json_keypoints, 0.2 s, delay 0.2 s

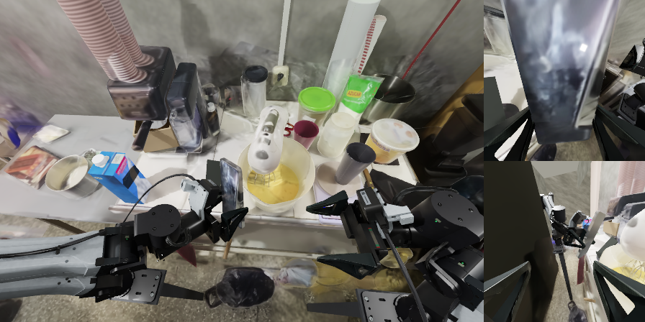R 104 -109 239, -7 100 -3, 99 7 -16, 95. L 181 70 171, 65 -70 -27, -64 -71 29, 79. Camera -19 9 626, 58 9 -81, 9 -100 -4
{"right": {"points": [112.8, -228.5, 242.6, 47.5, -112.7, 247.7, 160.8, -105.1, 229.8]}, "left": {"points": [102.7, 154.9, 204.0, 149.6, 35.4, 185.5, 212.8, 105.3, 156.6]}}

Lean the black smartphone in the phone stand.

{"right": {"points": [111.5, -228.4, 236.7, 48.9, -110.8, 238.3, 163.5, -106.5, 223.4]}, "left": {"points": [121.7, 164.7, 212.6, 205.8, 75.6, 174.2, 239.0, 160.0, 160.4]}}
